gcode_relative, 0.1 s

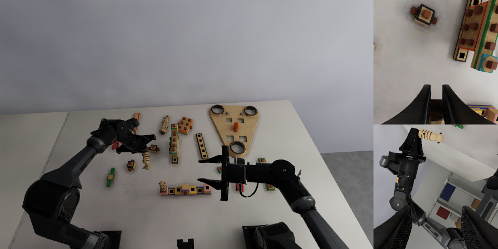R 168 -81 306, 26 92 -30, -88 9 -47, 50. L 331 150 182, 20 -26 -95, 17 -94 29, 12. Camera -96 -35 887, 62 0 -79, -3 -100 -3

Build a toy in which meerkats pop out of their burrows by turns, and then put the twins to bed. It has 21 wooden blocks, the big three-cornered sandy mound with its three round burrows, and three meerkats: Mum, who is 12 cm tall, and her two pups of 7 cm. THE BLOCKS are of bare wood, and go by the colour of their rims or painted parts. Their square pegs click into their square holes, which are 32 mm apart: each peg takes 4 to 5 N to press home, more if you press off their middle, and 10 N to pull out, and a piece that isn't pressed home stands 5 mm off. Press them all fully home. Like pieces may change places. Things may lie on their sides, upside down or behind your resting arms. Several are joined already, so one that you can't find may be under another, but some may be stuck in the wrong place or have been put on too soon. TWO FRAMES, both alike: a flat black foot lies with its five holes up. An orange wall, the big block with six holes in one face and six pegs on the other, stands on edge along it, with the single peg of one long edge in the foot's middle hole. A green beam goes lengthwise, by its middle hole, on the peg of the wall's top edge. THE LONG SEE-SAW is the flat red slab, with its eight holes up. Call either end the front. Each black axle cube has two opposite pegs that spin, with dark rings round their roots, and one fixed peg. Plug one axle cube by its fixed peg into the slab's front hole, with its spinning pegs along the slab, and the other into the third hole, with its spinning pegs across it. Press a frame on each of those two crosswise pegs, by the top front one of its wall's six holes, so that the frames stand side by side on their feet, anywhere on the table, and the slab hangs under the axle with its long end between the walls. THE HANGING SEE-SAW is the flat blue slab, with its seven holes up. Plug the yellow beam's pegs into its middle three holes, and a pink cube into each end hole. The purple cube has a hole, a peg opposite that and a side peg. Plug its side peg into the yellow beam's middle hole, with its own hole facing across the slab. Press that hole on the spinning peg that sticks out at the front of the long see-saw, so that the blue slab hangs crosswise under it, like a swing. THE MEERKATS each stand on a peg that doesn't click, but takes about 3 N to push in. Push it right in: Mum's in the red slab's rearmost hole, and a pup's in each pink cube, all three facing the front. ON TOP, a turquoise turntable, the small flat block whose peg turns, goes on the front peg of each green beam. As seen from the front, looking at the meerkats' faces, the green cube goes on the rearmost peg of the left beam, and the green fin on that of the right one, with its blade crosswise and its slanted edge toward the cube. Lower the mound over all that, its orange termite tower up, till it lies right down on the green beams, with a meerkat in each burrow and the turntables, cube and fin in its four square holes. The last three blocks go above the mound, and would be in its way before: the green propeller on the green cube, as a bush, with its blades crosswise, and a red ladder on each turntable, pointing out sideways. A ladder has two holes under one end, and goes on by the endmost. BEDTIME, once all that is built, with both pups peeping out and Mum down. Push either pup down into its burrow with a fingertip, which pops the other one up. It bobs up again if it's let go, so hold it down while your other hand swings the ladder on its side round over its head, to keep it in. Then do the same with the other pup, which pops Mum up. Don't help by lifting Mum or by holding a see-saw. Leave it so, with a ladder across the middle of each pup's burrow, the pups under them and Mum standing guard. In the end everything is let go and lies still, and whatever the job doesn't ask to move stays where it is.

T1 G91 G1 X0.0 Y0.0 Z0.0 A0.0 B0.0 C0.0 S49.9
T2 G91 G1 X0.4 Y-5.0 Z13.5 A-2.2 B-0.1 C1.2 S0.0
